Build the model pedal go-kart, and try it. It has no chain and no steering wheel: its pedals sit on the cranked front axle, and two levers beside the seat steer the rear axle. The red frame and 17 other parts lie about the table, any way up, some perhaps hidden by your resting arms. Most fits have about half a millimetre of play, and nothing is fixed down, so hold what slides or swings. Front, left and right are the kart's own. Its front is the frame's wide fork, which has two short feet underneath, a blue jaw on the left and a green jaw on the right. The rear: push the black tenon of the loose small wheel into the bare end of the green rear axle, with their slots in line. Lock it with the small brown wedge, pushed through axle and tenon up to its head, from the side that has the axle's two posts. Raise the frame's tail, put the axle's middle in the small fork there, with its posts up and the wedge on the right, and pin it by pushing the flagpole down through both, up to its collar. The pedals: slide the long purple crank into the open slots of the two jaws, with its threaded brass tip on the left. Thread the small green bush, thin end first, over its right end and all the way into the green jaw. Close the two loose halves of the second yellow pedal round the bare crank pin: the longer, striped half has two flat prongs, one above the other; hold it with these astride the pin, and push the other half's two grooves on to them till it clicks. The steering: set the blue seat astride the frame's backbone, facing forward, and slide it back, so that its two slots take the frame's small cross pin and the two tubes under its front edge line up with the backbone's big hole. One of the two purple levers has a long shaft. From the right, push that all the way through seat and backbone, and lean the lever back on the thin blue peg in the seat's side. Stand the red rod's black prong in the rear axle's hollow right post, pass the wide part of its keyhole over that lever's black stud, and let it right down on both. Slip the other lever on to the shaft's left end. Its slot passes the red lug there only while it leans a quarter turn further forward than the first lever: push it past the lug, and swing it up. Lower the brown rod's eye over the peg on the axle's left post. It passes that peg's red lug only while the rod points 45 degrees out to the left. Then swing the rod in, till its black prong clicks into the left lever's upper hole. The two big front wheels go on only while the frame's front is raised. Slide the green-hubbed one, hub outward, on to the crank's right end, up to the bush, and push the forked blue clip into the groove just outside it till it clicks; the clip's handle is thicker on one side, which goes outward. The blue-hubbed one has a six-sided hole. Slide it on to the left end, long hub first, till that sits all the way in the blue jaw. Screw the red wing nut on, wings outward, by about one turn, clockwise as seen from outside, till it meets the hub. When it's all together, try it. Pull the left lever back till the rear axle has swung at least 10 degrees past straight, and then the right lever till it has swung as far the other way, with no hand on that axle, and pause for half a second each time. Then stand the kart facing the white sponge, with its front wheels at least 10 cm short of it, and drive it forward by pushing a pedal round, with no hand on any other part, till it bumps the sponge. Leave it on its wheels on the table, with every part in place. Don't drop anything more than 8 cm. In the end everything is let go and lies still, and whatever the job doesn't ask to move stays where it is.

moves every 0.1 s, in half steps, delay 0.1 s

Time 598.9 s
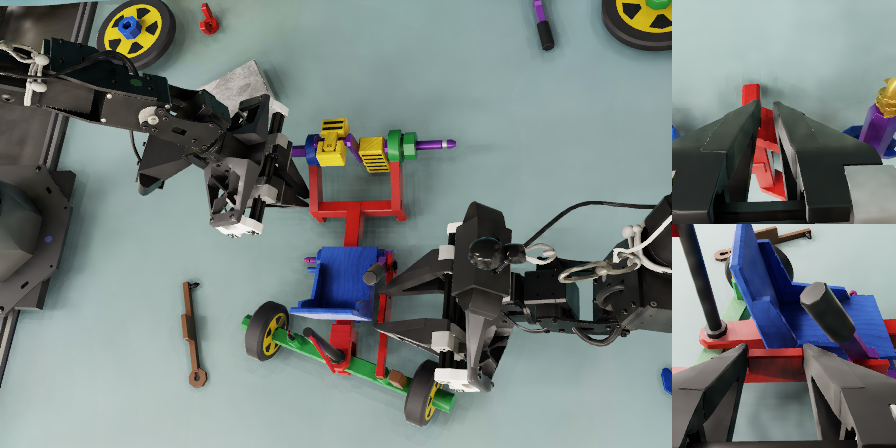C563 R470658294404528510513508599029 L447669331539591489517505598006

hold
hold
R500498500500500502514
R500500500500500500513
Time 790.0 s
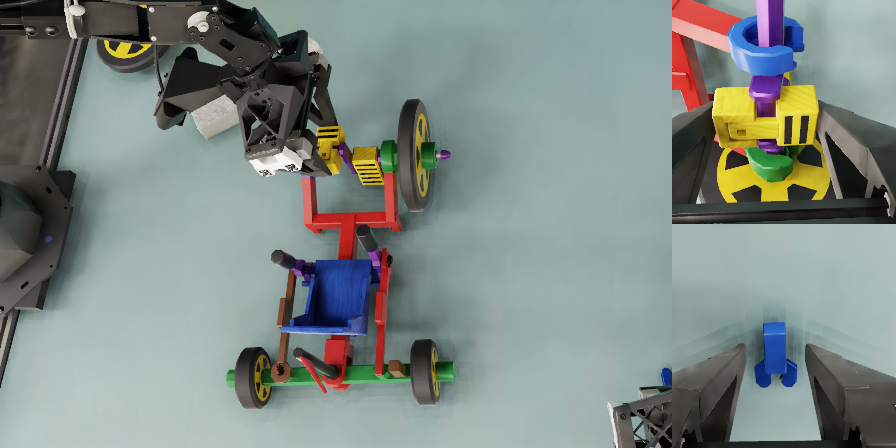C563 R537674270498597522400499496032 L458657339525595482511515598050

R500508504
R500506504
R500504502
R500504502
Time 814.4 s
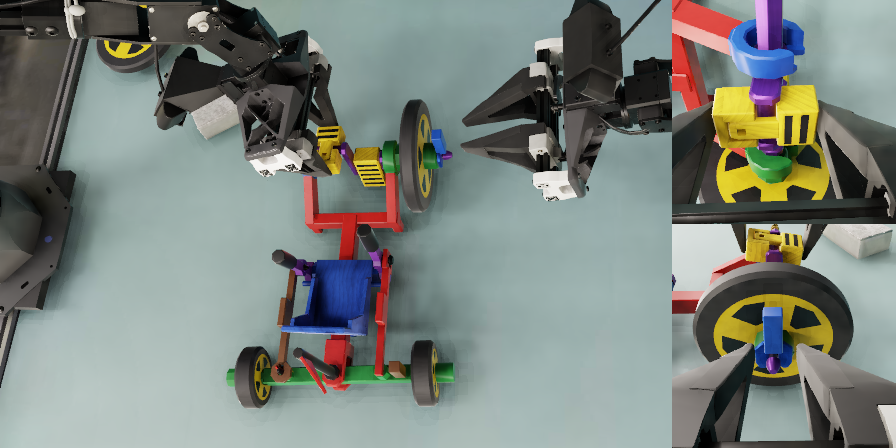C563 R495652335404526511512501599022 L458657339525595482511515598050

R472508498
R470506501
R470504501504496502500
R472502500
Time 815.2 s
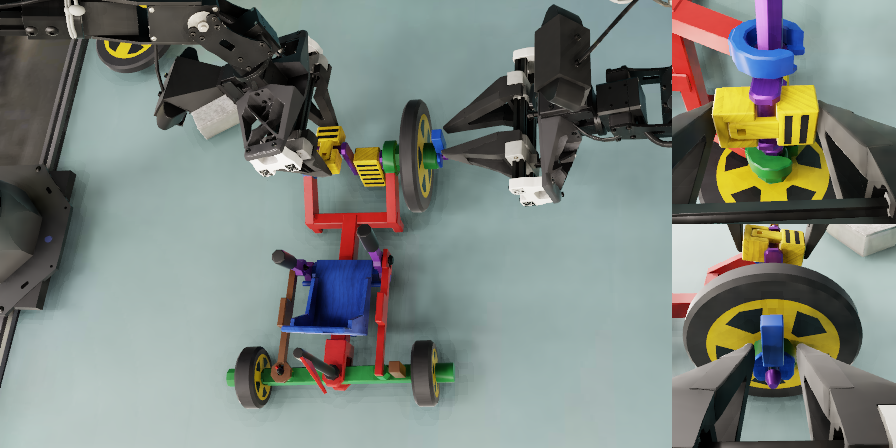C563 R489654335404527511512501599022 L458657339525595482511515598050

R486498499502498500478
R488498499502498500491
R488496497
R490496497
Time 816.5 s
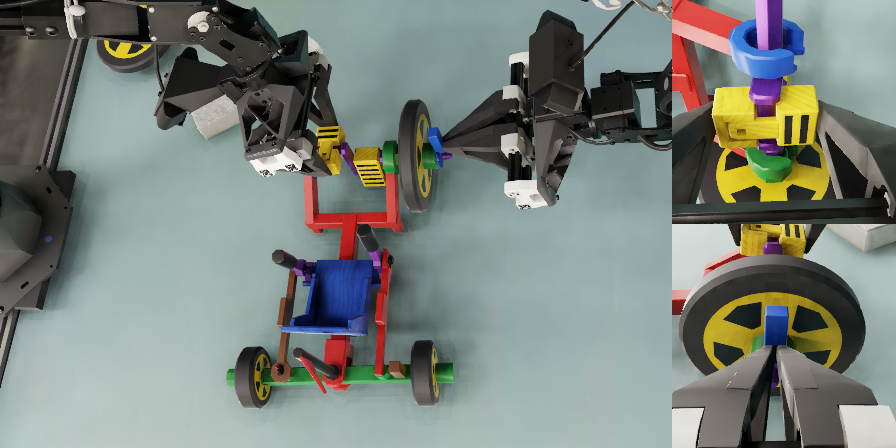C563 R489656335404527511512501599000 L458657339525595482511515598050

R490502499
R490500499
R490498499
R490498499
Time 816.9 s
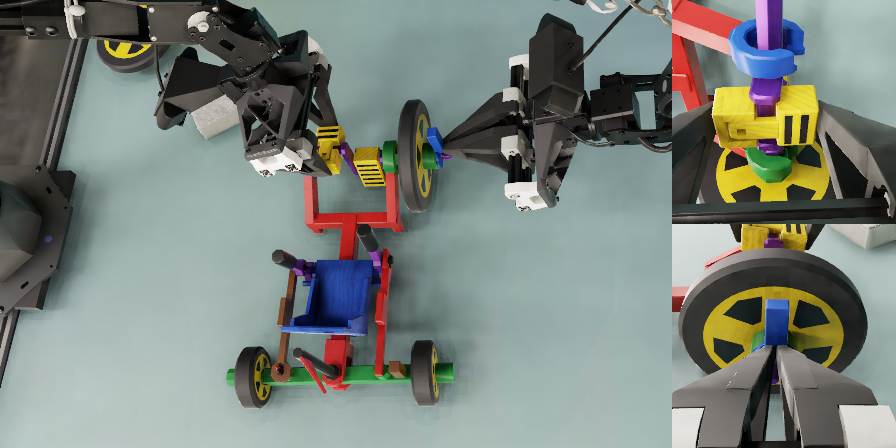C563 R489657335404527511512502599000 L458657339525595482511515598050

R490498499
R490496499
R490496499
R490496499
R490496499
R490496499
R490496499
R490496499
R490496499
R490496499
R490496499
R490496499
R490496499
R490496499
R494496499
R500496498
R506496497
R512496497
R510498499502498500524
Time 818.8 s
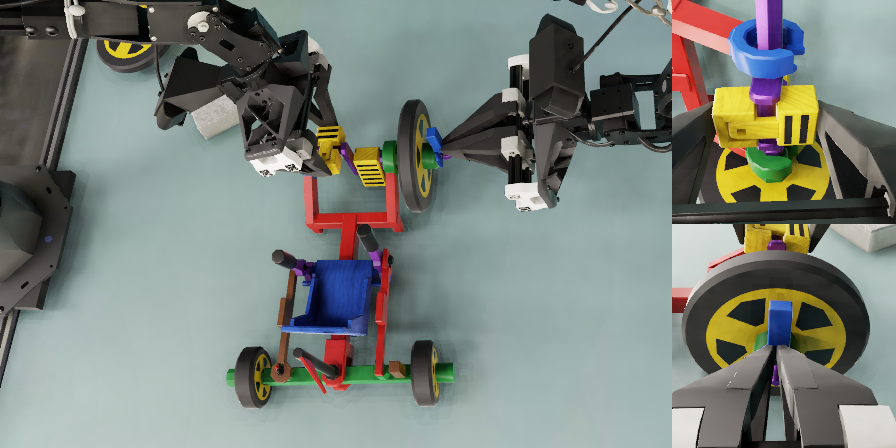C563 R489657335404526510511501599000 L458657339525595482511515598050

R506498499502500500524
R504498500502500500517
R504500498
R504500498
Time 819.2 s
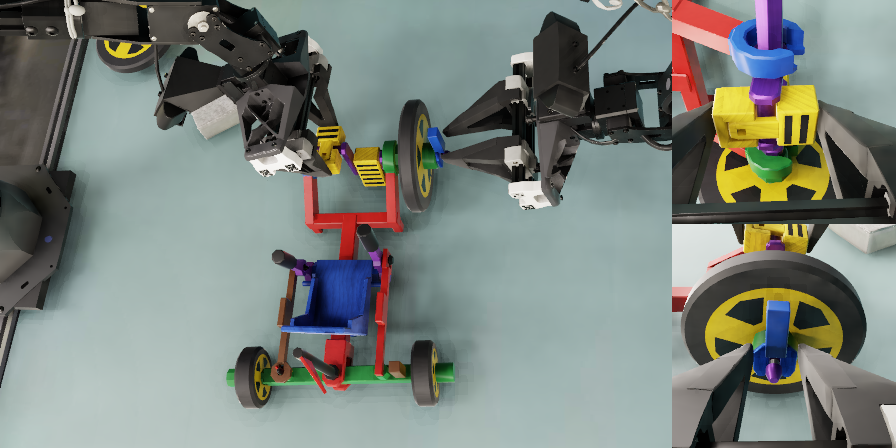C563 R489656335404526510510500599024 L458657339525595482511515598050

R504500498
R504500498
R500494498
R500490498
R498488500
R496486498
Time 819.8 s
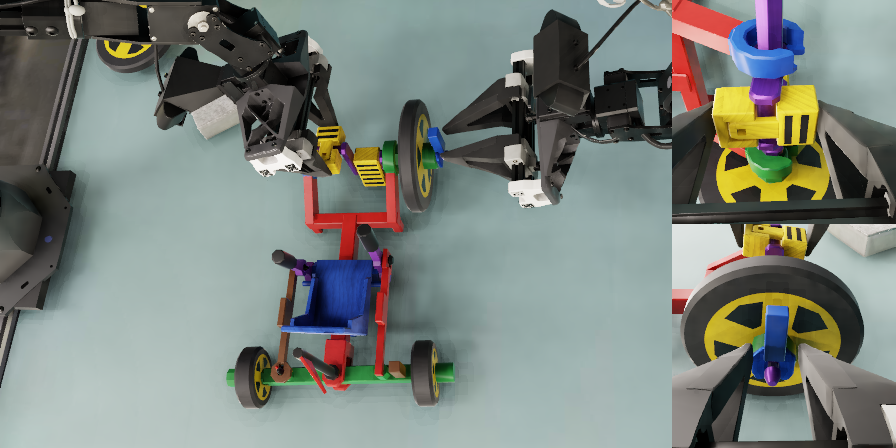C563 R489655336404526510511500599024 L458657339525595482511515598050

R494492497
R492496497
R490496497
R488494499
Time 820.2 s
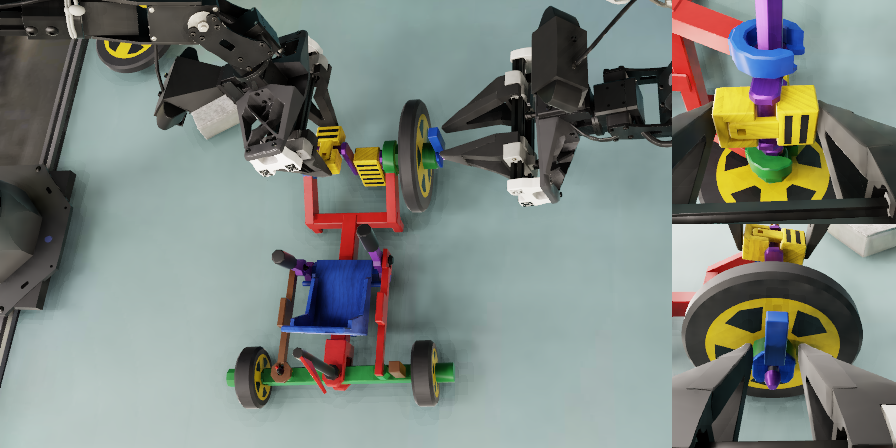C563 R489655335404527511511500599024 L458657339525595482511515598050

R486494499
R484494499
R486494499
R490496499
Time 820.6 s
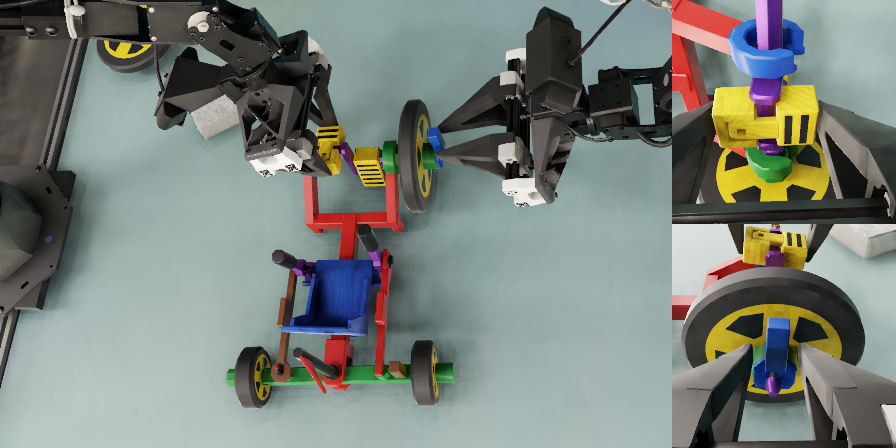C563 R488655335404527511511500599024 L458657339525595482511515598050

R492496499
R494498499
R494498499
R494498499
R494498499
R492496499
R494498499
R494498499
hold
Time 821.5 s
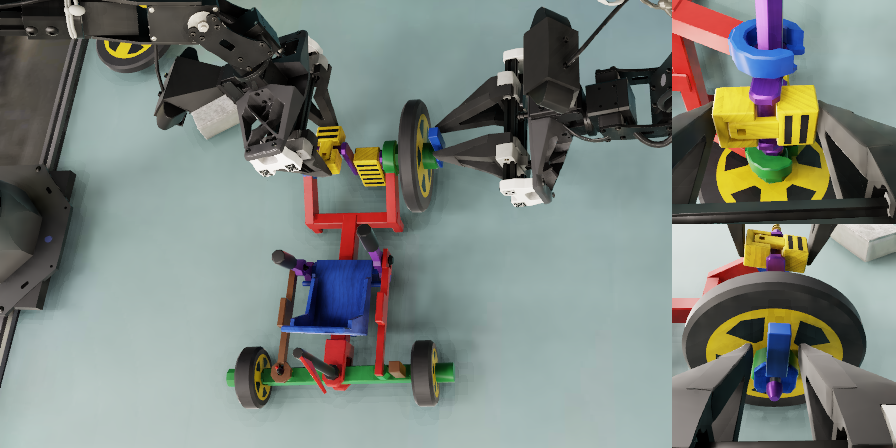C563 R487654335404527510511500599024 L458657339525595482511515598050

hold
R496498498
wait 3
R496500500
R494500501
R494502501
R494502501
R494504503
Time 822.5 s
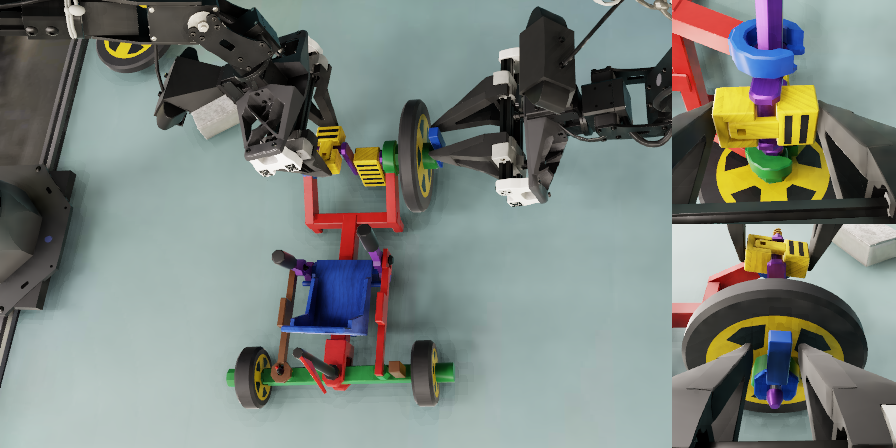C563 R486654335404526510510499599024 L458657339525595482511515598050

R494502503
hold
hold
hold
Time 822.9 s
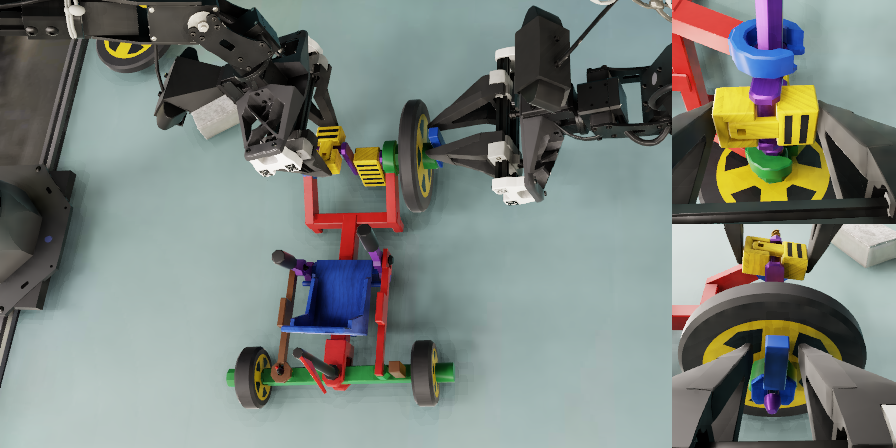C563 R486654336404526510510500599024 L458657339525595482511515598050

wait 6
R502502498500500500476
R502500498500500500476
R500500498500498500489
R500500500500498500490
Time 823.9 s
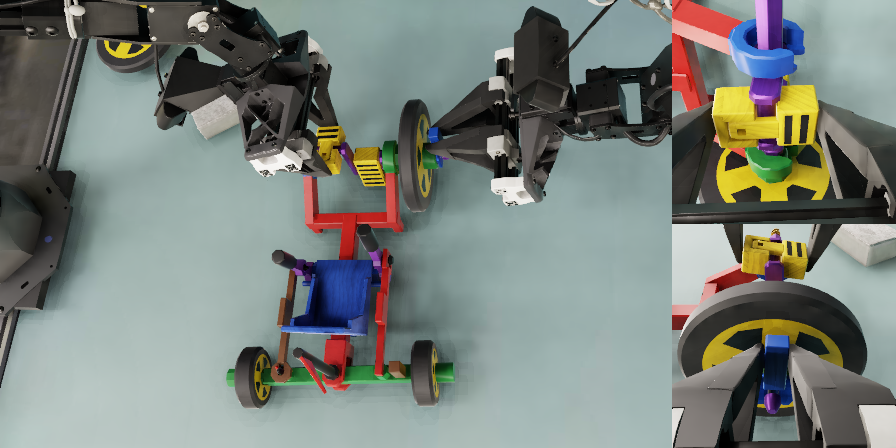C563 R486654336404526510511500599011 L458657339525595482511515598050

R502500500500500500490
R502500502500500500490
hold
R502502502
R502504504
R502506504
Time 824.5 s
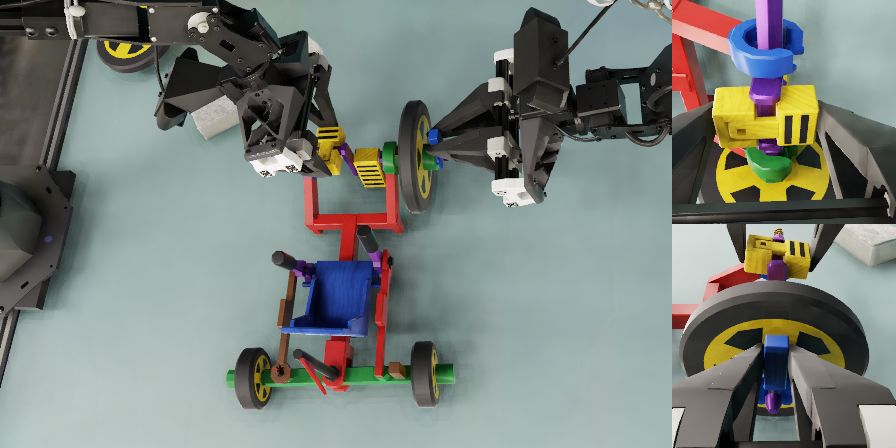C563 R485654335404526509510500600011 L458657339525595482511515598050

R502506504
R502506504
R504506504
R504510504
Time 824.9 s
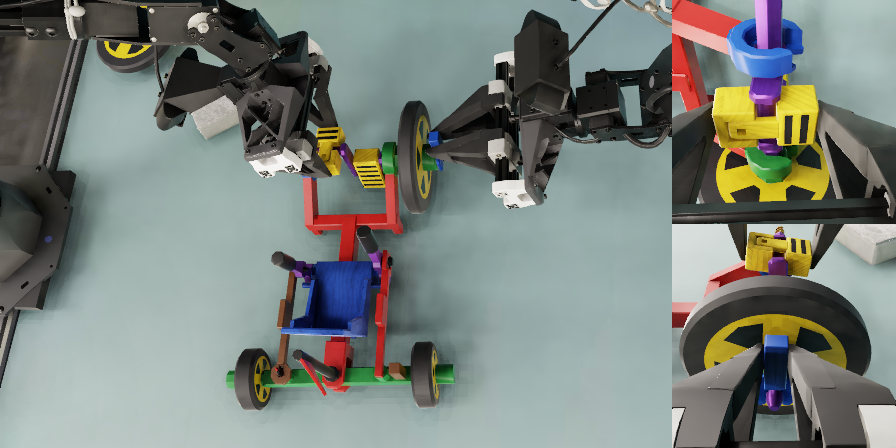C563 R485655335404526509509501600011 L458657339525595482511515598050

R504512504
R504512502
R506510503
R506510503
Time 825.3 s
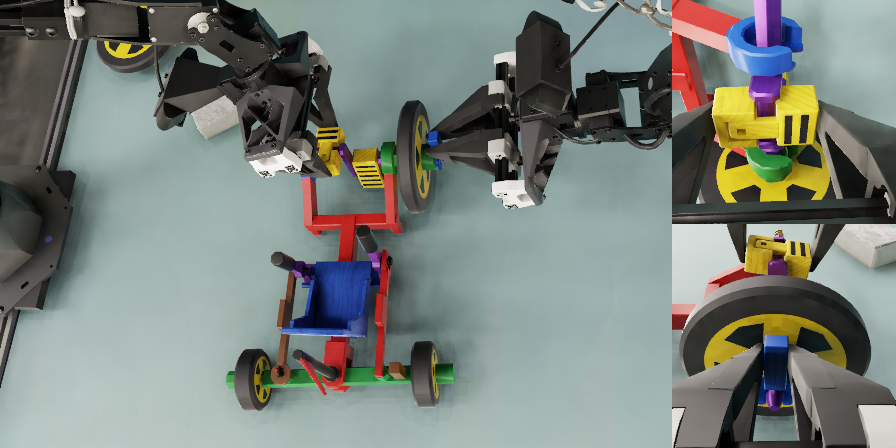C563 R485655335403524509509500600011 L458657339525595482511515598050

R506510503
R506510501
R506510501
R506510501
R506510503
R506510503
R506510503
R506510501
R506510501
R506510501
R506510503
R506510503
R506510501
R506510501
R506510501
R506506503
R506504503
R506502503500502496516
R506502503500502498516
R506502503500502498512
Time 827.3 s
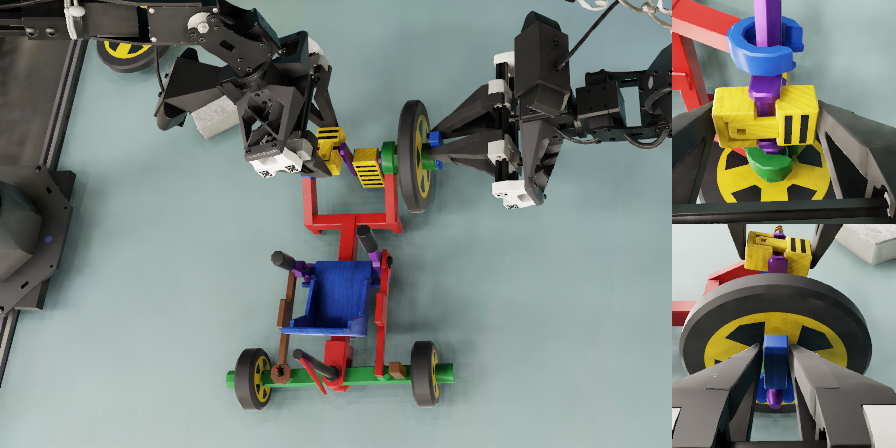C563 R485655335404526509509500600019 L458657339525595482511515598050

R504500504
R504500502
R504498502
R504498502
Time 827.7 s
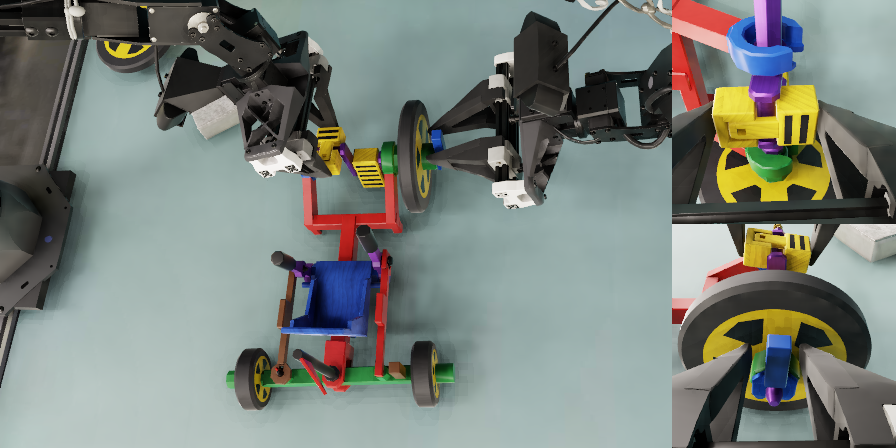C563 R486656335404527509510500600025 L458657339525595482511515598050

R510496501
R516494501
R520492500
R524492502
R532492499
R534492499
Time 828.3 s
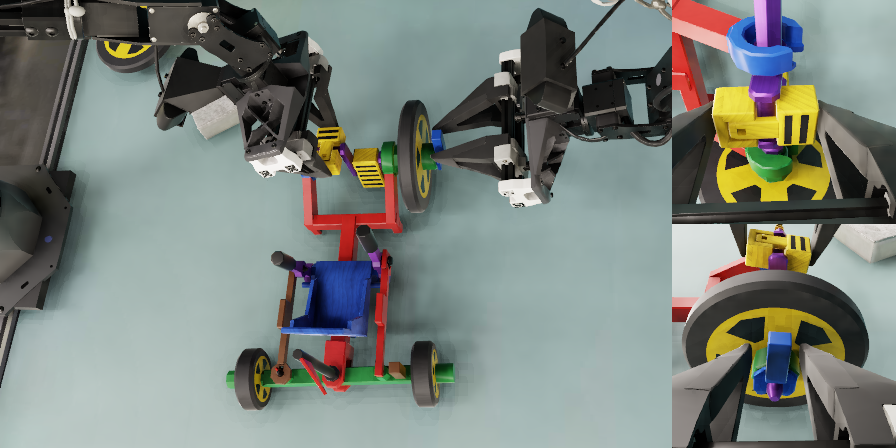C563 R487655335404526509509500600025 L458657339525595482511515598050

R534492499
R524496500
R522496500
R524496498
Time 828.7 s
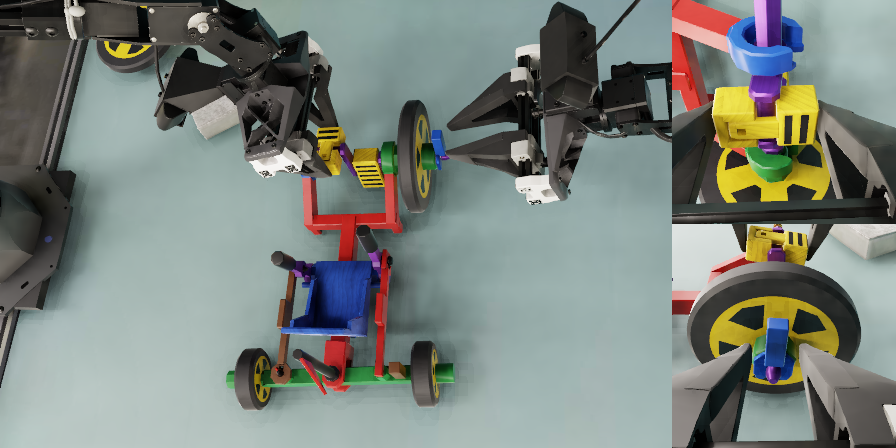C563 R491654335404526509509500600025 L458657339525595482511515598050

R526494498
R526496500
R524496498
R518500500
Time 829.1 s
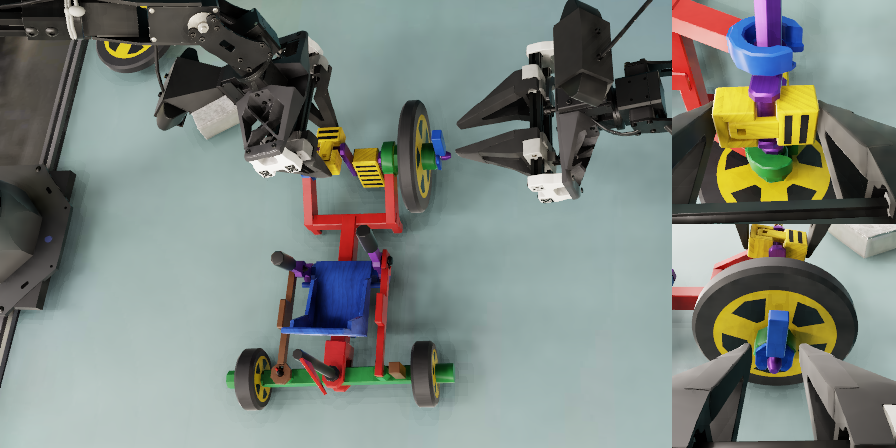C563 R494653335404526509509500600025 L458657339525595482511515598050

R512500499
R510502501
R510502499
R510502501
R510502501
R510502501
R510502499
R510502499
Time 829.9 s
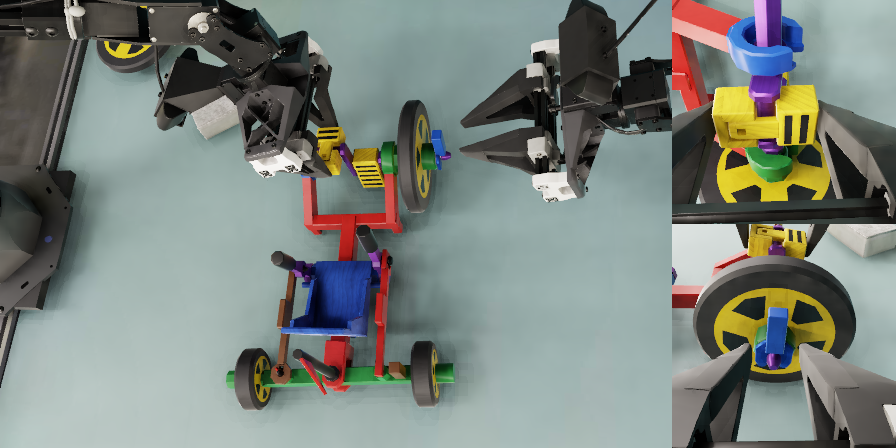C563 R494653335404526509509500600025 L458657339525595482511515598050

R506500501
R506500501
R506500501
R506500501
R506500499
R506500499
R506502499
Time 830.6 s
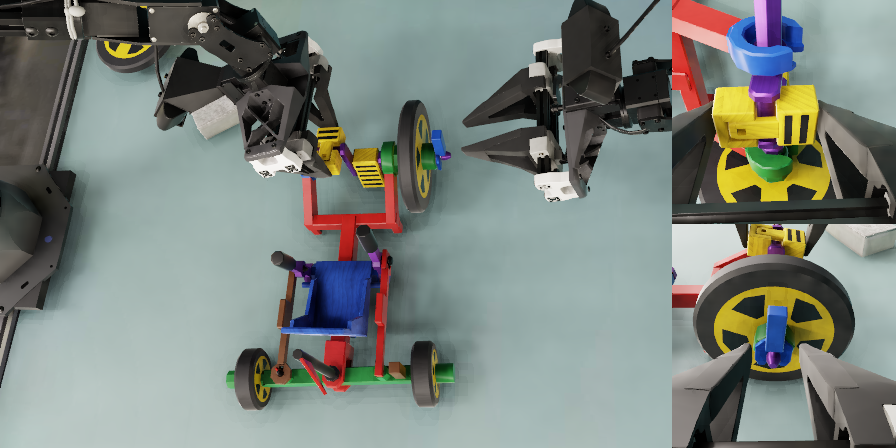C563 R495652335404526509509500600025 L458657339525595482511515598050

R506502501
R506502499
R504502500
hold
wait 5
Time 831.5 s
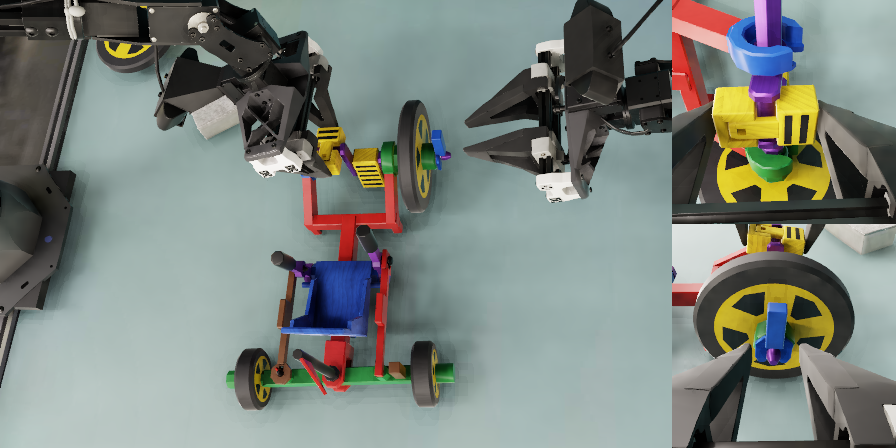C563 R495653335404526510510500600025 L458657339525595482511515598050

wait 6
L500500500500500500514
L500500500500500500513
L500494502500500500509
L498488502
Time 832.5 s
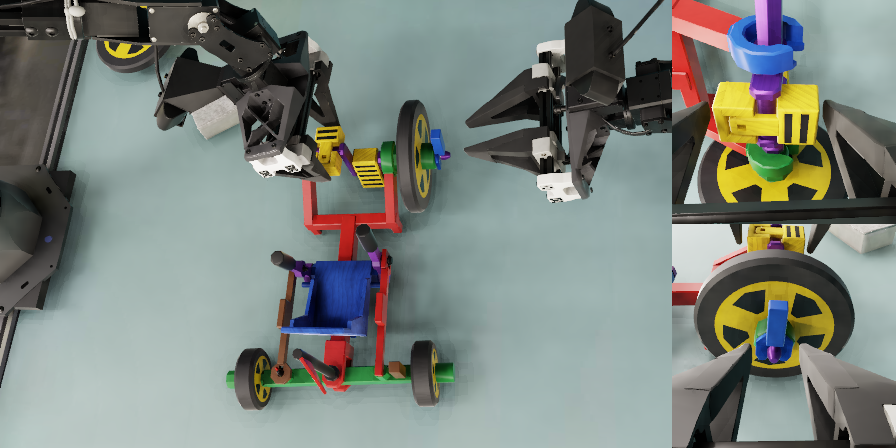C563 R495653335404526510510500599025 L458657339525595482511515598061

L496482504
L499476506
L499464510
L497454510
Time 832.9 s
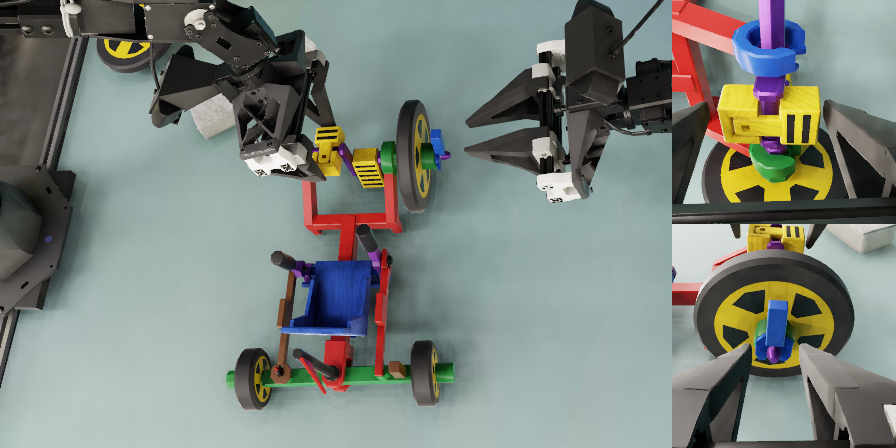C563 R495653335404526510510500599025 L457656339524595482512516598062

L495450510
L493450511
L497464508
L501478506
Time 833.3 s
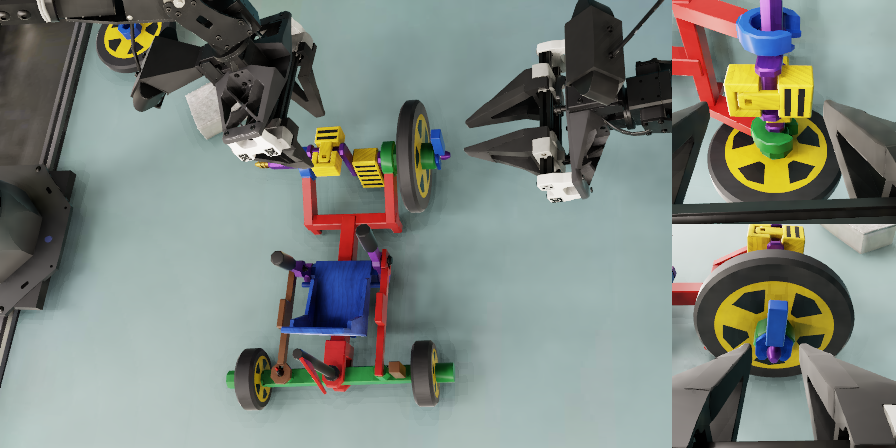C563 R495653335404526510510500599025 L456649340524595482512516598062

L504486504
L504488504
L502490502
L502492502
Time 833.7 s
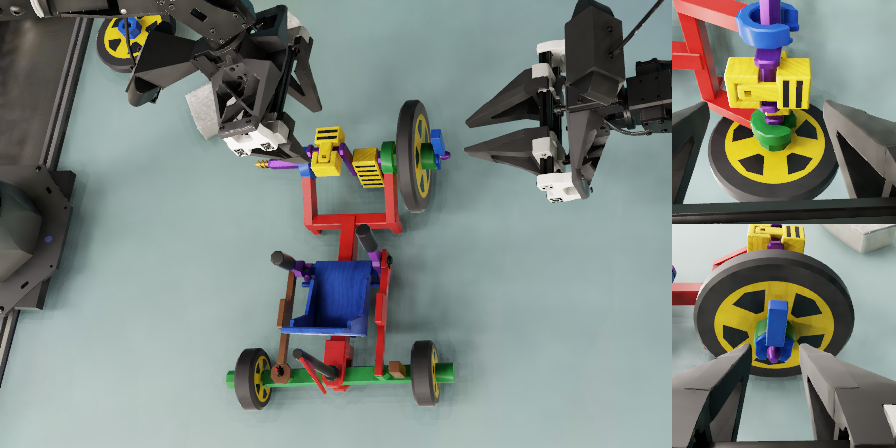C563 R495653335404526510510500599025 L456648340524595482512516598062

L502492502
L502494502
L502494502
L502494502
L502496502
L502496502
hold
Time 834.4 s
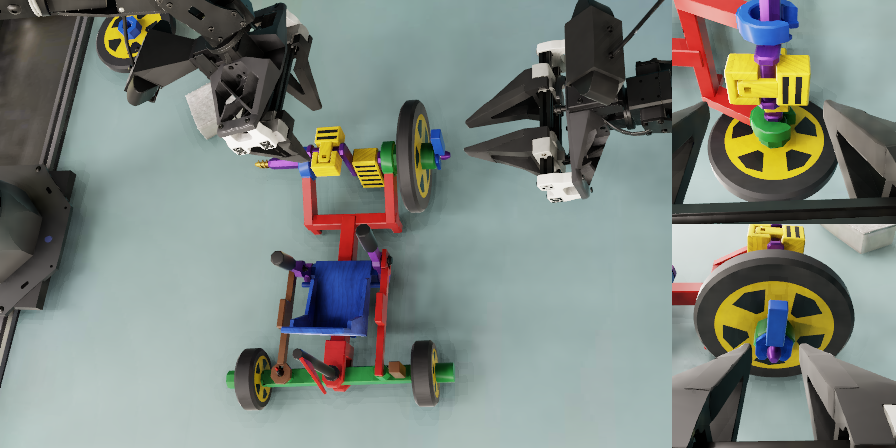C563 R495653335404526510510500599025 L456647340525595482512515598062

hold
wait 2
R500490500 L493486507
R500480498 L483472512
R500468498500498502500 L460476526507504507500
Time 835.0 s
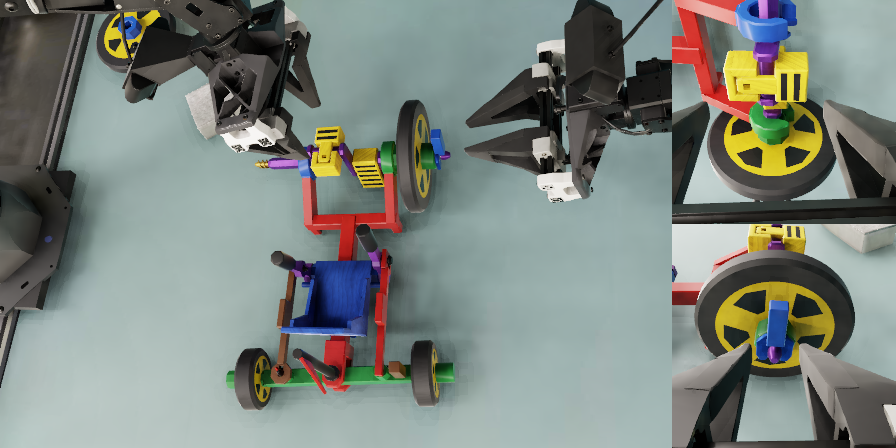C563 R496652335404527510510500599025 L455646341525595482511515598062

R500466498 L439488535513510515500
R500462504 L427514540518514523494
R499460512504502498500 L423534541521514528494
R497464516504504498500 L438538531516512527500
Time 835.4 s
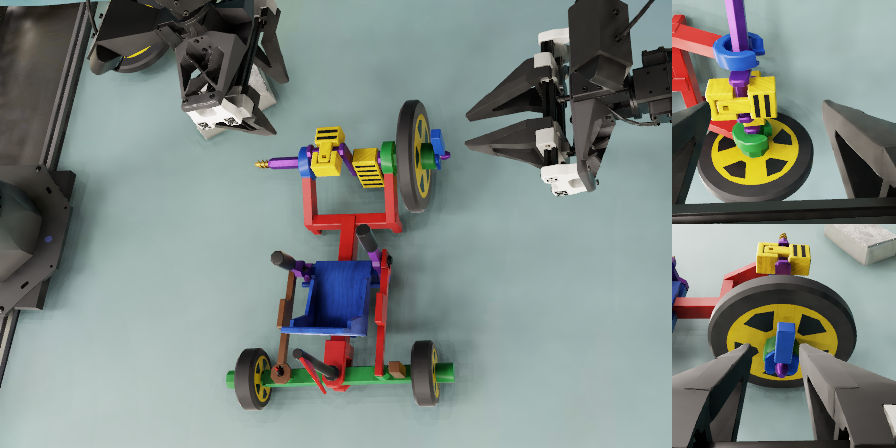C563 R496647334404527508509501600025 L447643347517598489515508599059

R486468543511510493513 L442538529516514527494
R476470568517518488513 L438542531517516529495
R474472570517520488507 L442542529514514527500
R470472573515522487514 L440544531515514529495
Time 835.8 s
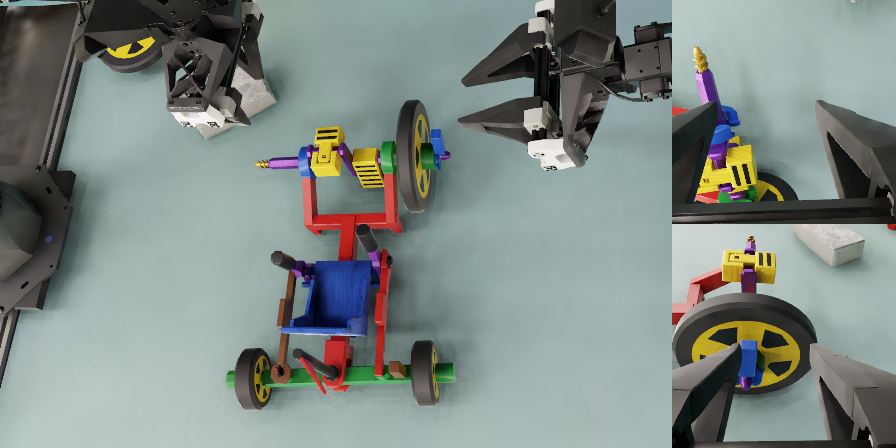C563 R495643341407532517516495599037 L438647353504600500521500598052

R466474575515522485513 L435544536517516531495
R467474565513520487507 L440544531515514529500
R464480567510522481513 L435542536515516533500
R458484570508524475512 L427540540517520537500
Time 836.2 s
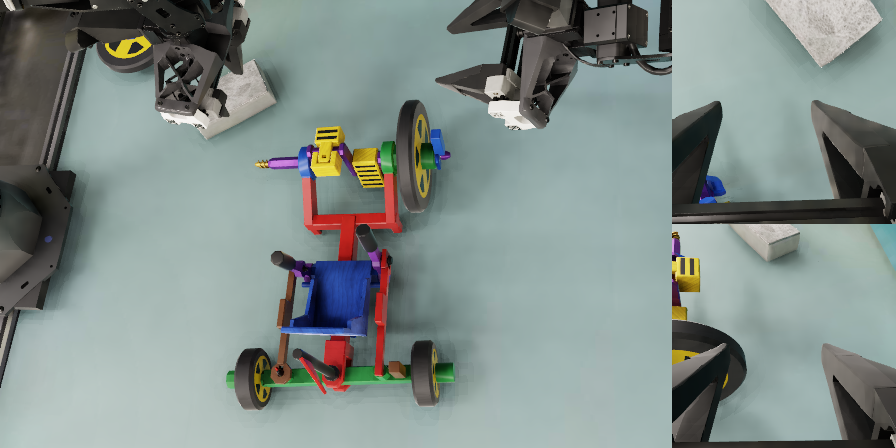C563 R492641353414540532528485595052 L430651359491599510529493596048

R464484551505516484507 L442534531513514529500
R455480538499512486507 L443530533515516531500
R443476535497512484507 L433530538517520537500
R436472524497508486500 L424528545520522542500
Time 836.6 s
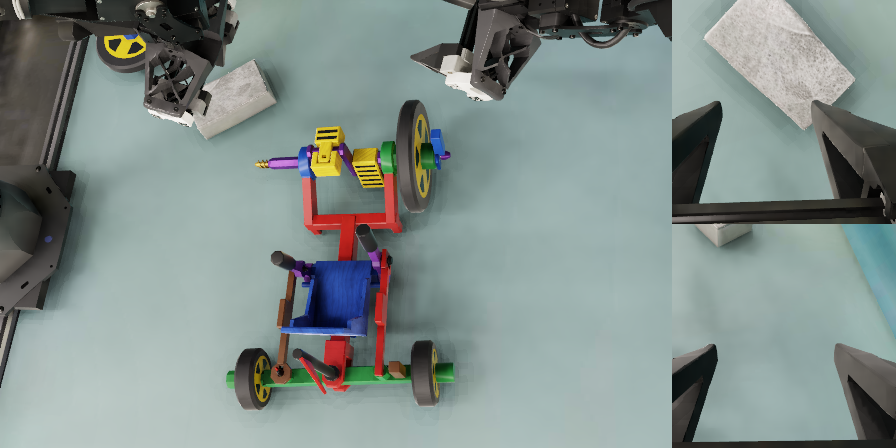C563 R486640362425551542536479591065 L421654366478595521538488592048

R443474513497504492500 L422524547520522544500
R480500502493504485500 L424516549520524544500
R512524495490508473500 L426512549518524545500
R516518495490504479500 L447512533511516533500
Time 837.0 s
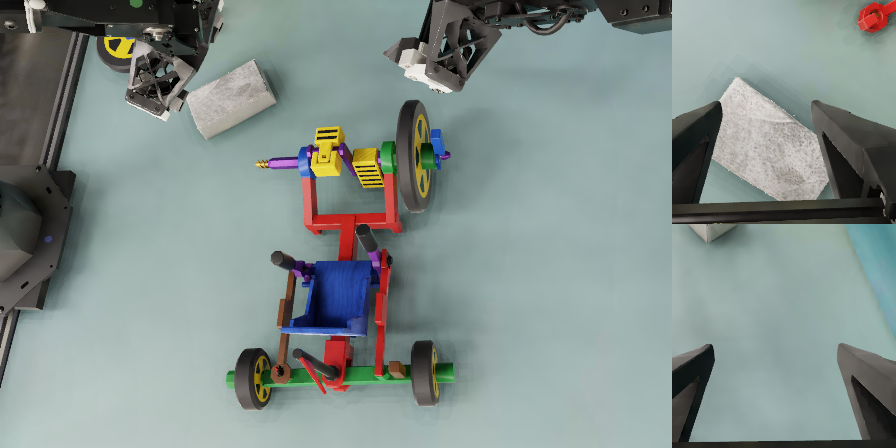C563 R482642364433561543538478590067 L411656374463585537551486585048

R502500498491502493500 L467514515504508522500
R472480496492500505500 L462510521508512525500
R452468498493500507500 L447506533513520537500
R440474479484496495500 L439502543518524545500
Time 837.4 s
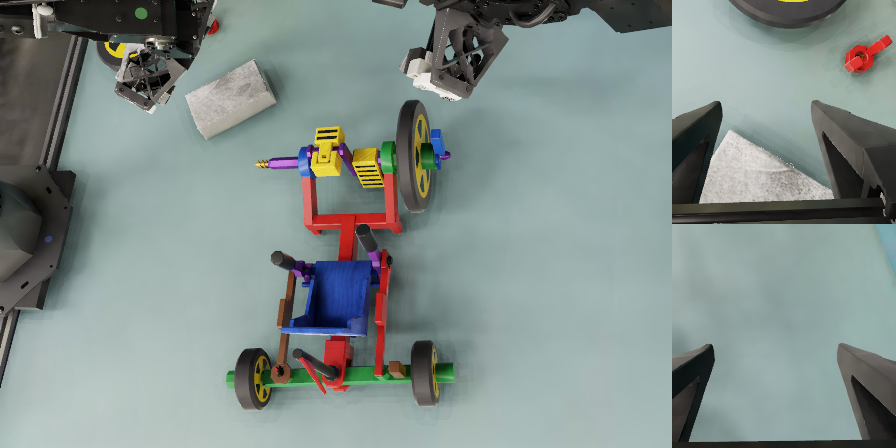C563 R483645363439569540536479591067 L406655379456578545558486580048

R436482455477490484500 L440498547518524547500
R436484435472484480500 L444500547518522545500
R439480425470480482500 L446502545516522543500
R455478446479484490500 L460506530509516531500
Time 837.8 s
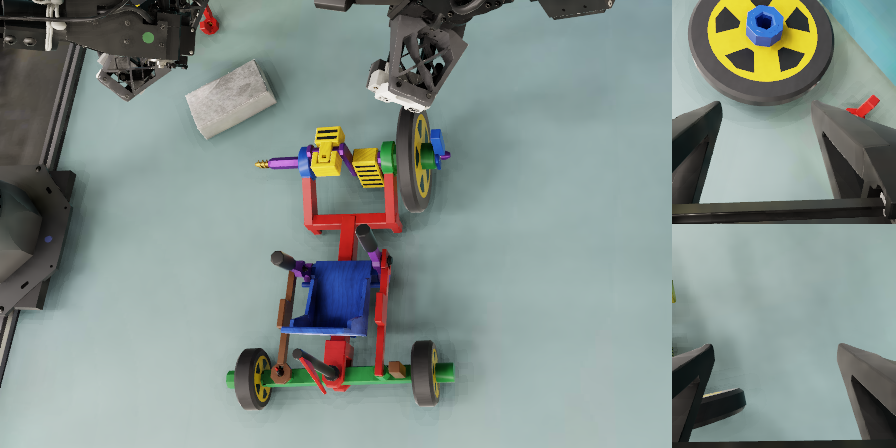C563 R475645355446580526529489595067 L398654387448561559570490571048

R457476447481484494500 L464518527506512526500
R459476445482484496500 L464530527504510522500
R461474445484484497500 L466532525504508520500
R460482455488486499500 L469530519501506516500
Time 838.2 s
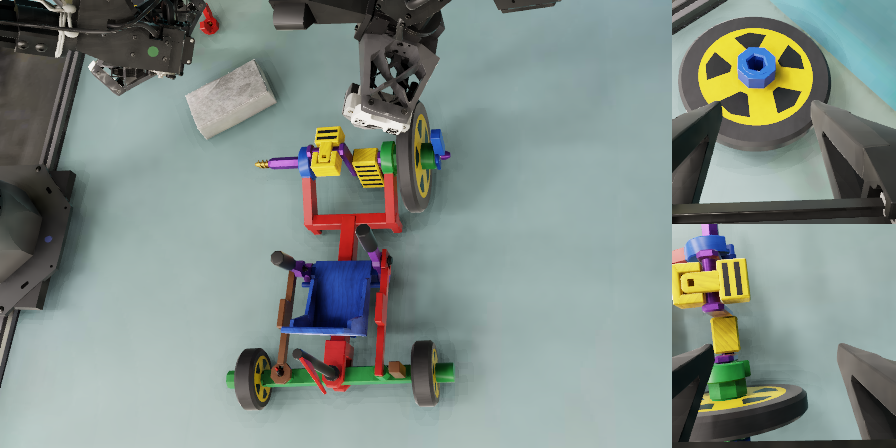C563 R470644346451586510520500598067 L394655392446553566574494566048

R463492467490488501500 L475530510499504512500
R464494475492492503500 L476528506497504510500
R468492481494494504500 L478526504497504510500
R473488484498494504500 L480522502499502510500
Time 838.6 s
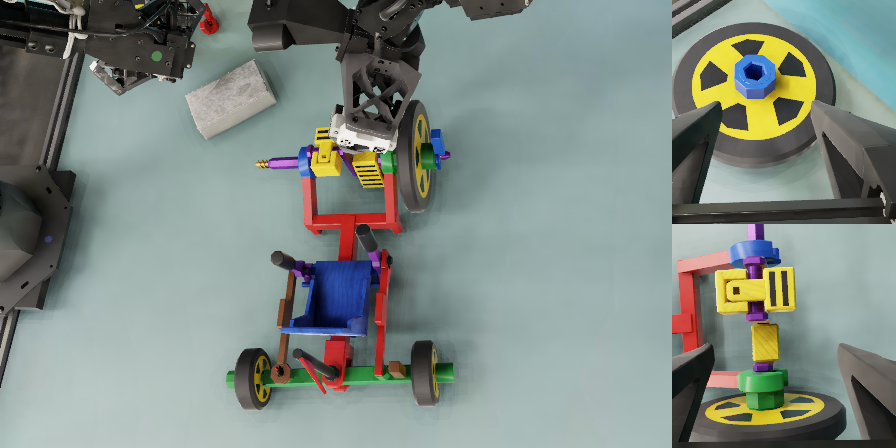C563 R467646341453588502515506599067 L392658395446551567575495565048

R475486488501496506500 L482516500499502510500
R475490492501496506500 L484512499499502510500
R474490496503496506500 L484510497497502510500
R474492496503498506500 L484510497497502510500
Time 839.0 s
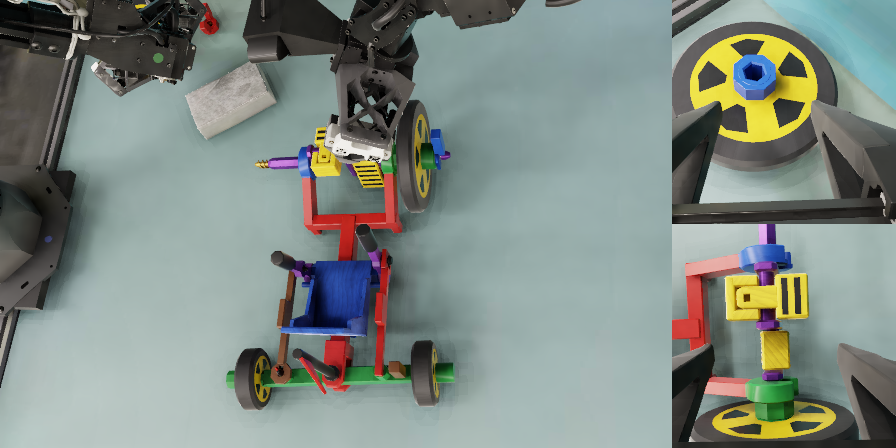C563 R465649339453588500513507599067 L392659395446551567575495565048

R476488496503498506500 L486510497499502508500
R478484496503498506500 L486510497497502508500
R482478496503498506500 L486510497497502510500
R484476495501498506500 L486510497499502508500
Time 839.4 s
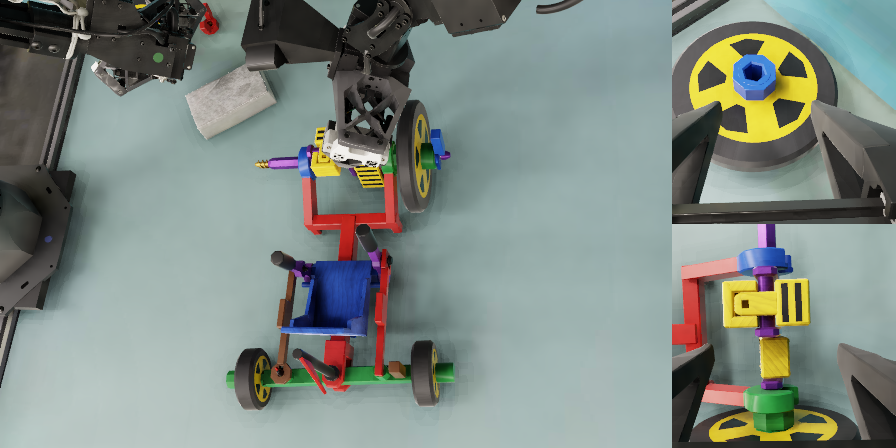C563 R464651339454589500513507599067 L392659396446551567575494566048

R484476495501498506500 L486510497497502510500
R482476498501498508500 L486510497497502510500
R484476497503498506500 L486510495497502510500
R484476499503498506500 L486510495499502510500
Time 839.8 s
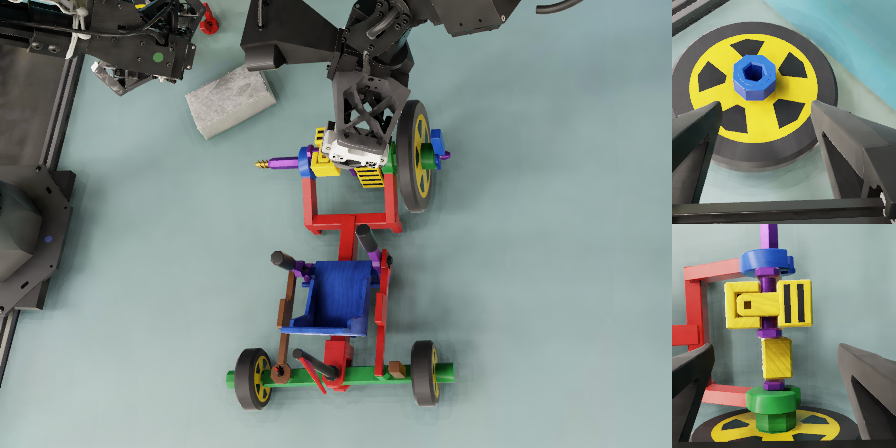C563 R464650339453589499513507599067 L392659396446551567575494566048

R484476497503498506500 L486510497499502508500
R484476497503498506500 L486510497497502510500
R484476497503498506500 L486510497497502510500
R482476498501498508500 L486510495497502510500
R482476498501498508500 L486510497499502510500
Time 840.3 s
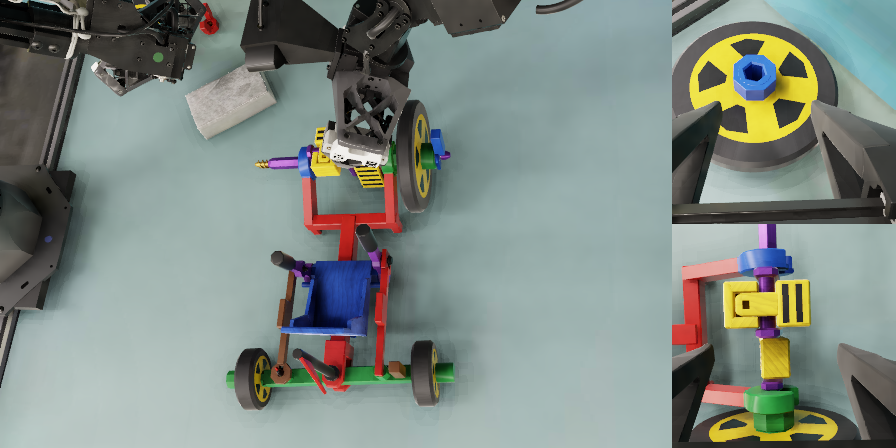C563 R464650339454589500513507599067 L392659396446551567575494566048

R484478497503498506500 L486510497499502510500
R486478499 L486510497497502510500
R484478499503498506500 L486508497497502510500
R484478497501500506500 L486510495499502510500
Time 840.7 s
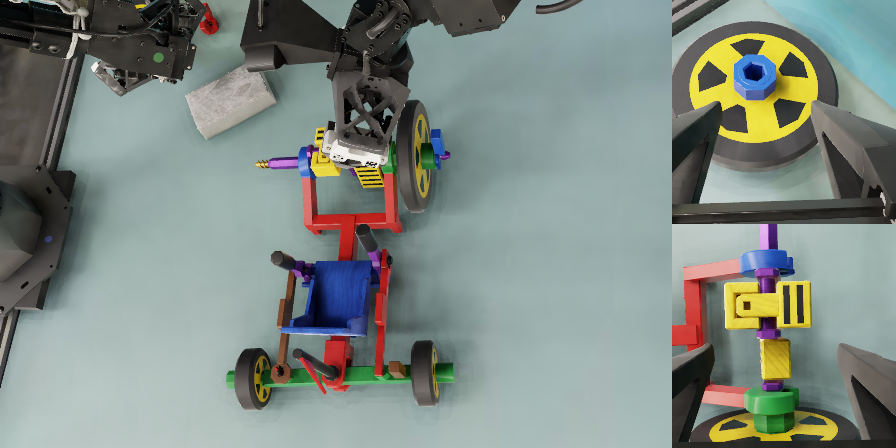C563 R464650339453588500512507599067 L392660396446551567575495566048

R486478497501500506500 L488508497497502510500
R486480497501500506500 L490508497497502510500
R488480499503498506500 L488508497499502508500
R488480499503498506500 L490508499499502508500
R488480497 L490508499499502508500
R488480497 L490508499497502508500
R488482497 L490508497499504508500
R488480497 L490508497499502508500
R488482497 L488508499499502510500
R488482497 L490508499497502508500
R488482497 L490508497499502508500
R488482497 L490508497499502508500
R490482497 L490506499499502508500
R488482497 L490506499499502508500
R490482497 L490506497499504508500
R490482497 L490508497499504508500
R492484499 L490508499499502508500
R492484499 L490508497499502508500
R492484499 L490508497497502510500
R492484499 L488508497497502510500
R492484499 L490508497499502508500
R492484499 L490506499499502508500
R492484499 L490506497499502508500
R492484499 L490506497499502508500
R486492497 L484512503497502508500
R478498498499498506500 L479516510495502508500
R474506496 L473518516495500508500
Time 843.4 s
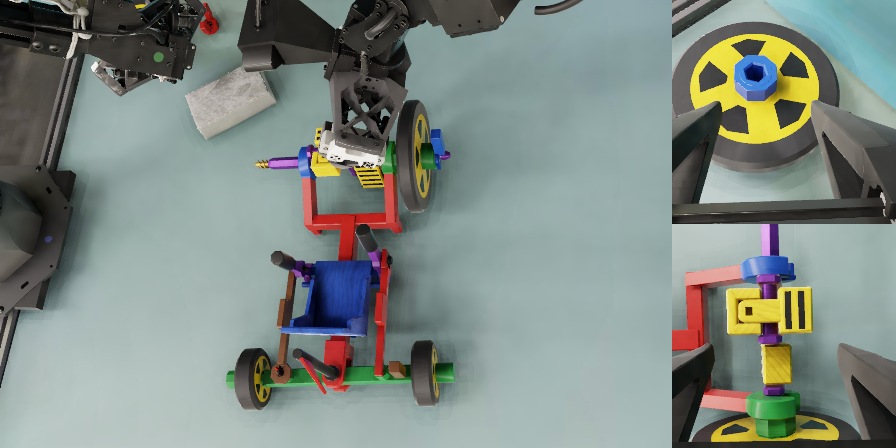C563 R463650339452588500512507599067 L391660396445551566575495566048

R474510496 L469520517495500510500
R478512496 L469522515495502510500
R480512498 L471524513495502510500
R482504500 L476520506497502510500
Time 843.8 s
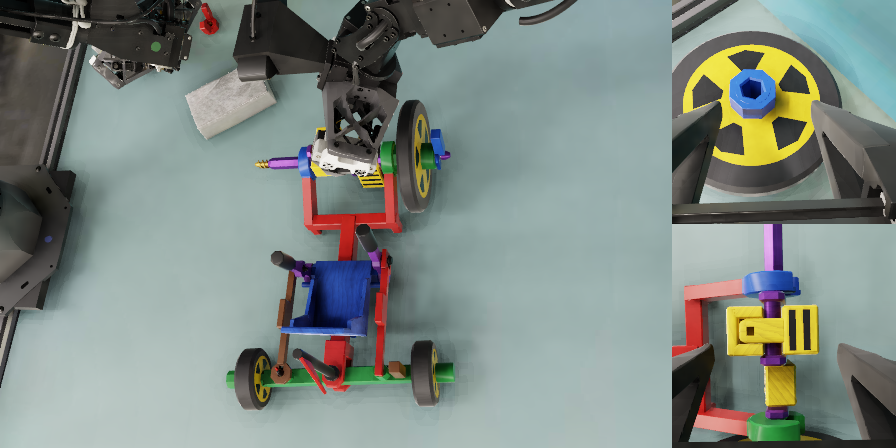C563 R460654339451587499512508599067 L389661399445552565574495567048

R484500499 L476518504497502510500
R484502497 L476518504497504510500
R482502498 L474520506497504510500
R486504497 L474518506497502510500
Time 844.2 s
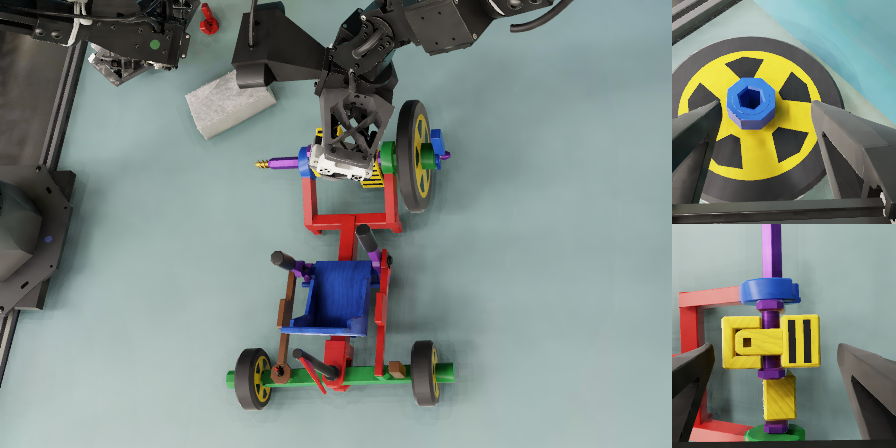C563 R459656339451587499512508599067 L387663401445552565574496567048

R486498497 L478516502497502510500
R486498497 L480516500497502510500
R486496499 L480516500497502510500
R488494499 L480516498497502508500
